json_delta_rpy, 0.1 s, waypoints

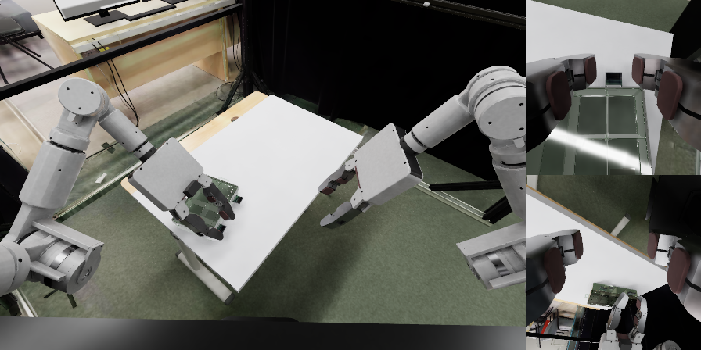R 460 -189 93, 4 42 -91, -100 9 -1, 101. L 409 110 53, -27 -60 -75, -92 40 1, 60. Base. Head 0 50. Camera 60 -1 717, 64 0 -77, 1 -100 1

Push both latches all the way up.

{"right": {"position": {"x": 0.5, "y": 1.1, "z": 0.7}, "rotation": {"roll": -0.3, "pitch": -0.1, "yaw": -0.1}}, "left": {"position": {"x": 1.5, "y": 3.6, "z": 16.6}, "rotation": {"roll": 0.0, "pitch": 0.1, "yaw": 0.0}}, "head": {"pan": 0.0, "tilt": -0.3}}
